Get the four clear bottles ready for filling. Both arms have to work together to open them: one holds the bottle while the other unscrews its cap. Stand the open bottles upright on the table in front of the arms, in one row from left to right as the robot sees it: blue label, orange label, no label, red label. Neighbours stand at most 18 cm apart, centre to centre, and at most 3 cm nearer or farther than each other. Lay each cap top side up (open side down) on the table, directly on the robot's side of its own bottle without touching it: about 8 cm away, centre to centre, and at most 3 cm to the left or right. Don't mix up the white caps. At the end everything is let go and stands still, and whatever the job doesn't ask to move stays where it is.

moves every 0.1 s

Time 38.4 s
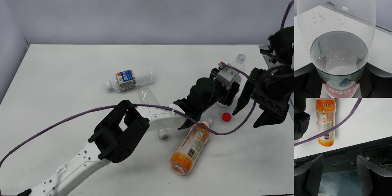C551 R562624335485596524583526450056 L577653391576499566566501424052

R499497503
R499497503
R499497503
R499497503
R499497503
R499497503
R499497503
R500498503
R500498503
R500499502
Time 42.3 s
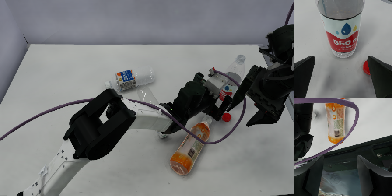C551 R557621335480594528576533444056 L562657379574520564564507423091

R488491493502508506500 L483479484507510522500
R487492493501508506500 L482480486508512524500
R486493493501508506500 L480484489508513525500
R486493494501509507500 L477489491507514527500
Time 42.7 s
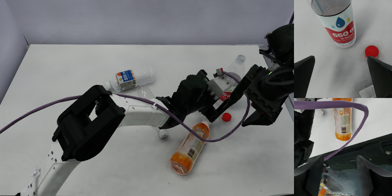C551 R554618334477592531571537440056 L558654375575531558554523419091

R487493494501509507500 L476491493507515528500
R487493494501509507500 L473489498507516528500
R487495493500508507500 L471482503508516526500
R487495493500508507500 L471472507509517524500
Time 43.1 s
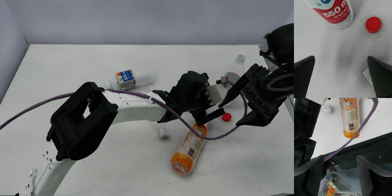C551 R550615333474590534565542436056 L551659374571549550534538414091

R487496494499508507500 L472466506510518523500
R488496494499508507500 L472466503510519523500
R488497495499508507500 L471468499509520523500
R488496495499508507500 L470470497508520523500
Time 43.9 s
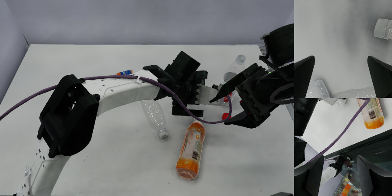C551 R543610331468586539552551431056 L537655375559572537488553416091

R488497498499508507500 L462466492506521522500
R488497499499508507500 L460468491505522522500
R489496499500509507500 L457469491504522522500
R489496500500509507500 L455470491503522522500
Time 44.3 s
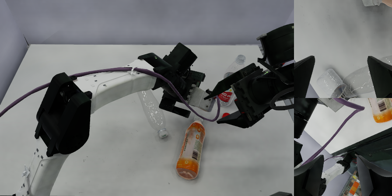C551 R538607330463583541543554428056 L528652374548583529459550424091

R490496501500509507500 L454472491502522522500
R490496502500509507500 L454473490502522523500
R491497503500509507500 L455476489501522523500
R491497504500509506500 L456481489500522523500
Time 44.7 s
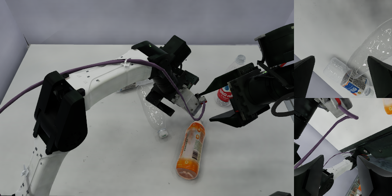C551 R534604330459580543535558426056 L518648373537590523437542435091

R493498505500509506500 L457487489498521523500
R493499506501508505500 L459494489497520522500
R497501506501507503500 L467498490497515518500
R497502505501506502500 L471506490495514517500
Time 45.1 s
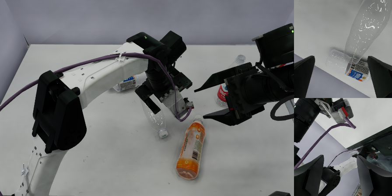C551 R531602331456578545528559425056 L511646372526595519422532447091

R498502505501506502500 L474508490495513516500
R498502505501506501500 L476509492495513516500
R500503505501505501500 L479507493495509513500
R501504505501505500500 L480506494495508512500
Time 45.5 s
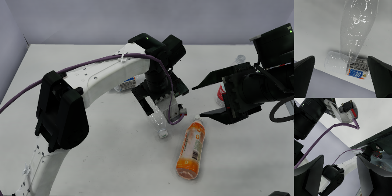C551 R529601331455577546524560424056 L508649371518597515414523455091

R501504505501505500500 L481505494495508511500
R500504505501504500500 L481505494496508511500
R500504505501504500500 L480506493495508512500
R500504505501504500500 L481506493495508511500
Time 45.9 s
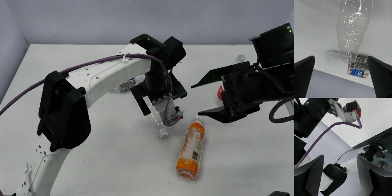C551 R529601331455576547522561424056 L507650371515598514411519460091

R501505505501504500500 L482506493495506510500
R502505504501503499500 L484503494495504508500
R503506504501503499500 L485501494496502506500
R504507503501503498500 L486500494496502506500
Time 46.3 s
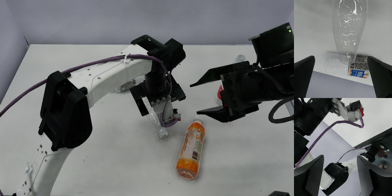C551 R528600332455575548521561423056 L506651371511598513408516463091

R504507503501503498500 L487500494496501505500
R504507503501503498500 L487500494496501505500
R503507503 L487500494496501505500
R503507502 L487500494496501505500
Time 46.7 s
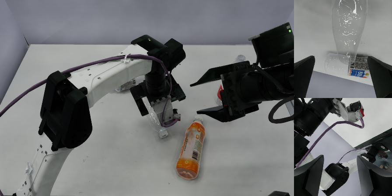C551 R528600332455575548520561423056 L506651371511598513408516463091

R503507502 L487500494496501505500
R504507502 L487500494496501505500
R504507503 L487500494496501505500
R504507503 L488500494496501505500
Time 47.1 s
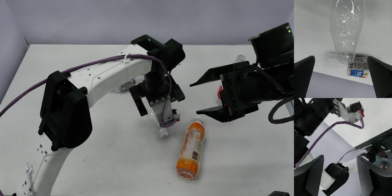C551 R528600332455575548520561423056 L505651371510599512408514464091

R504507503 L490499495496501504500
R504507503 L493499496497500503500
R504507503 L495501497
R504506502 L496502497
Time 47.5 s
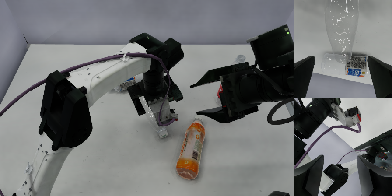C551 R529601332456576548520561423056 L503651370508599511408512464091

R503503502 L497501497
R502500501 L497501498
L498500498
L498500498
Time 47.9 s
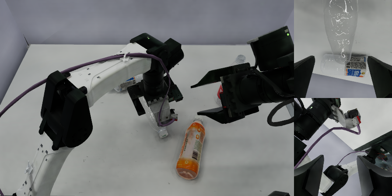C551 R529602332457576549520561424056 L503651370508599510408511464091

L498500498
L497501498
L497501498
L497501498
L497501498
L497501498
L498501498
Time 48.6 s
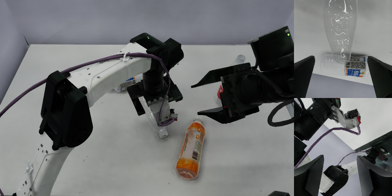C551 R529602332457575550520561424056 L503651370507599510407511463091

L498501498
hold
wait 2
L499501505
L499502510500501500500
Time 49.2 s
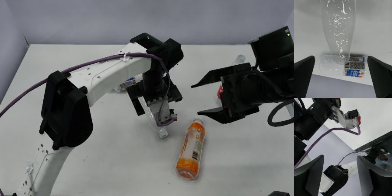C551 R529602332457575550520561424056 L502651370507599510407510463091

L498508516
L498515518
L500525514
L504530511
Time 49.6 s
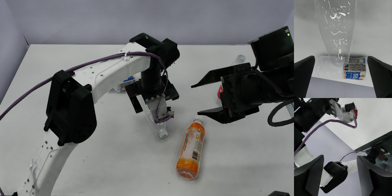C551 R529602332457575550520561424056 L500656375505600508407508463091

L507527508501502498500
L507528505501502498500
L506526504
L506524504
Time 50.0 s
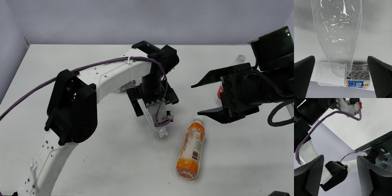C551 R529602332457575550520561424056 L501662376506599509407508464091

L505521504
L505518504
L504518502
L503518501
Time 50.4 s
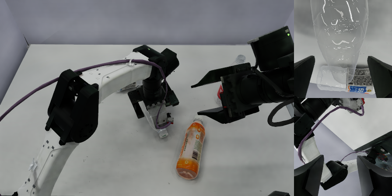C551 R529602332457575550520561424056 L502666377507599510407510465091

L503518500
L503518500
L503515500
L502512499
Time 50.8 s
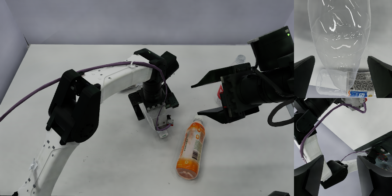C551 R529602332457575550520561424056 L502668377507599510407510465091

L502509499
L501508499
L501508498
L501508498
L501508498
L501508498
L501508498
L501508498
L501508498
L501508498
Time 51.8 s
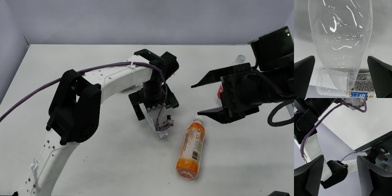C551 R529602332457575550520561424056 L502669377507599510407510465091

L501507498
L501506499
L501506498
L501506498
L501506498
L501506498
L501506498
L501505498
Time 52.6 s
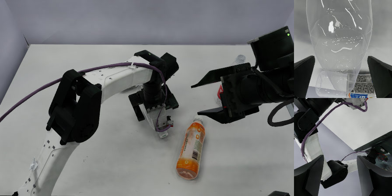C551 R529602332457575550520561424056 L502670377507599510407510465091

L501503499
L501502499
L501502499
L501502499
L501502498
L501502498
L501502498
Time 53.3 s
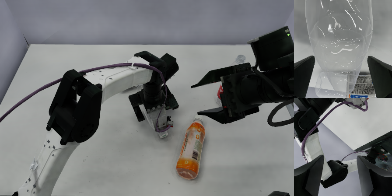C551 R529602332457575550520561424056 L502670377507599510407510465091

hold
hold
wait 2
L501501499499500500460
L501500499499500500460
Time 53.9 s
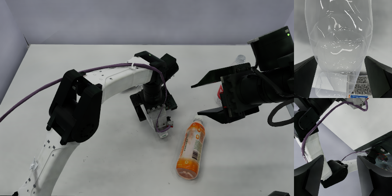C551 R529602332457575550520561424056 L502671377507599510407510465067

L501500499499500500460
L501499499500500499460
L501499499500500499460
L501499499500500500460
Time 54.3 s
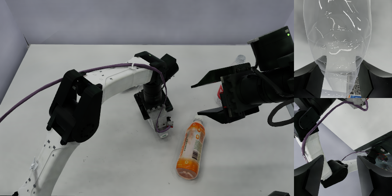C551 R529602332457575550520561424056 L502671377507599510407510465051

L501499499500500500460
R499501501 L501492499
R498501502 L501485499
R497502503499499501500 L501472499
R496502504 L501460499
R495503505 L503455496498498495490
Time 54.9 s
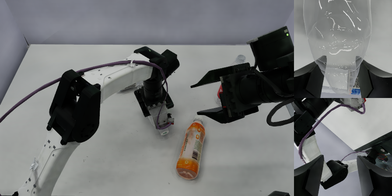C551 R529602333457576550520561424056 L503665378508599511407511465051

R494503504 L502459490496495491490
R494503505 L500469483492492488490
R493503505 L500467482491488484490
R493503505499499502500 L500463483492485480490
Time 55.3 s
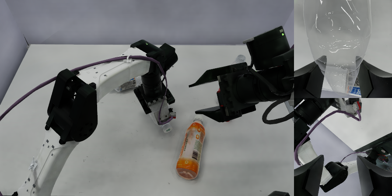C551 R528603334457576549520561423056 L503662375515599503410515459051

R493504505 L501460483492484477490
R493503505499499503500 L504461484493483474490
R492503505499499503500 L508464486493483472490
R491503505499498503500 L510468488493483472490
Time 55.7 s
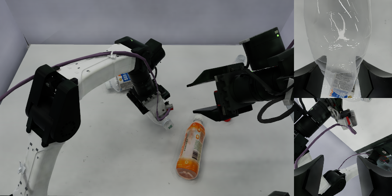C551 R527604335457575549519561423056 L501658369531595497421524443051

R491503505498498503500 L512468489493483471490
R491503505498498502500 L514466489493484471490
R490503505498498502500 L514464489493484470490
R490504506499498503500 L514461490493484470490
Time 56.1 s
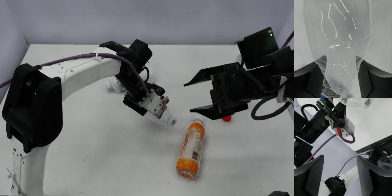C551 R526606337456576548519561423056 L500656364550587494437531429051

R490504506499498503500 L514460490493484469490
R490504506499498503500 L513459491492485469490
R489503507498498503500 L512460491492486469490
R489504507498498503500 L511459492493488471490
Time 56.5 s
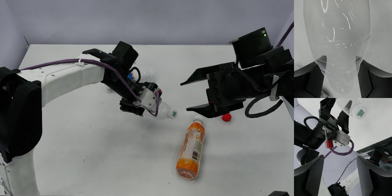C551 R524607339455576548519560423056 L500652360567574495457534417051

R489505507498498503500 L510460492493490473490
R491503504499498503500 L511462496497494478490
R491502503499498503500 L511463497498495480490
R492502503499498503500 L509466497498496482490
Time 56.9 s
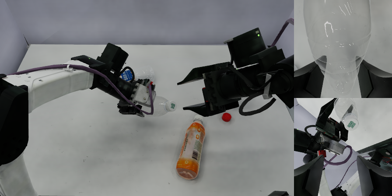C551 R522608341455575547519560422056 L500649359578563497469534411051

R492502503499498502500 L507468496498497484490
R492503504498498502500 L506469498500498487490
R491504504498498502500 L507471499502500490490
R492503504498498502500 L507474499502501492490
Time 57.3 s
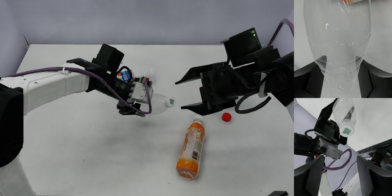C551 R521610342454576547519560422056 L500647358582558498474533409051

R491503504499498503500 L506476499502501493490
R493502502499498502500 L506477499502501493490
R494501501 L506477499503501493490
R495500500 L505477499503501493490
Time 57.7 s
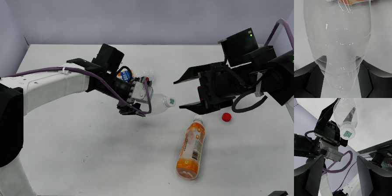C551 R521610343454576547519560422056 L501647358582557497474533409051

R495499500 L505477499503501494490
R496499500 L505478499503500494490
R496499500 L505478499503500494490
R496499499 L505478499503500494490
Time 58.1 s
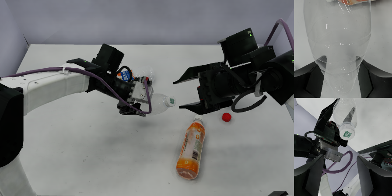C551 R520611343454576546519559422056 L501647358582557498475533409051

R495498499 L505478499503501494490
R495499499 L504477499503501494490
R496499499 L504479499503501495490
R496499499 L504483499502501495490
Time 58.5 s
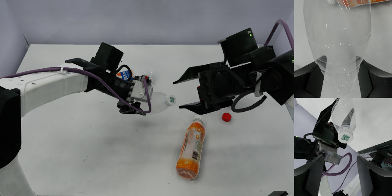C551 R520611343454576547519560422056 L501645358583555498475534409051

R496499499 L504485499502501496490
R496499499 L504485499502501496490
R496499499 L503485499502501496490
R496499499 L503485499502501496490
R497499500 L503485499502501496490
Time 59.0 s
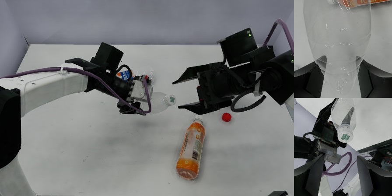C551 R520611343453576546519559422056 L501645358583555498475534409051

R498499500 L503485499502501496490
R499498500 L503485499502501496490
R499498500 L503486500502501496490
R499498500 L503490501501500497490
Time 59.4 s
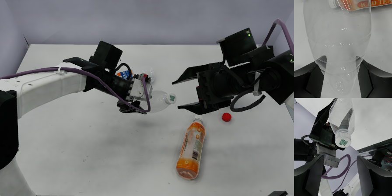C551 R520611343453576545519559422056 L501642357585553498476536410051

L502495501
R499498500 L501498502
L501499502
R499498500 L501499502
